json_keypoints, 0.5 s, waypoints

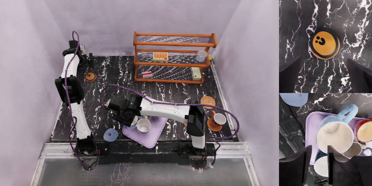R 123 92 145, 16 33 -93, 92 -39 2, 26. L 538 410 107, 51 9 -86, 19 -98 0, 90. Camera -185 0 942, 52 3 -85, 0 -100 -3
{"right": {"points": [103.8, 51.7, 256.3, 102.0, 100.5, 144.3, 144.2, 82.7, 145.3]}, "left": {"points": [477.1, 398.7, 210.2, 548.1, 355.9, 107.5, 527.7, 463.6, 107.1]}}

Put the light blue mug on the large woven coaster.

{"right": {"points": [97.4, 52.9, 238.2, 94.3, 104.1, 127.4, 137.4, 87.3, 128.0]}, "left": {"points": [477.8, 399.3, 206.9, 547.7, 355.6, 103.8, 528.2, 463.6, 103.3]}}
